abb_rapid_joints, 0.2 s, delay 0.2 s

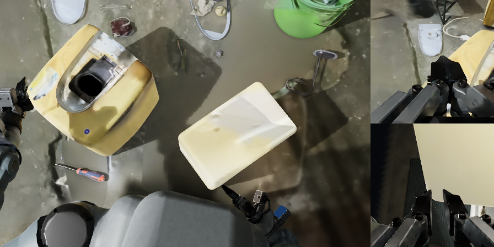R joints -87 50 -7 72 86 -15 -83, 169 -101 266, 44 84 31, 15 28 -95, 14. L joints 149 -45 -85 -122 -72 -2 -7, 337 568 433, 88 24 -42, 26 -97 0, 0. Camera 104 17 1443, 20 5 -98, 23 -97 0
T_ROB_R: MoveAbsJ [-86.6,50.0,-7.4,72.1,85.6,-15.0,-83.0], vmax, fine, tool0;
T_ROB_R: g_MoveTo 14.5;
T_ROB_L: MoveAbsJ [149.1,-44.6,-85.0,-121.5,-72.2,-2.4,-7.5], vmax, fine, tool0;
T_ROB_L: g_MoveTo 0.0;

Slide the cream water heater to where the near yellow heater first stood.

T_ROB_R: MoveAbsJ [-85.0,51.1,-8.0,73.1,84.9,-15.5,-81.9], vmax, fine, tool0;
T_ROB_R: g_MoveTo 15.6;
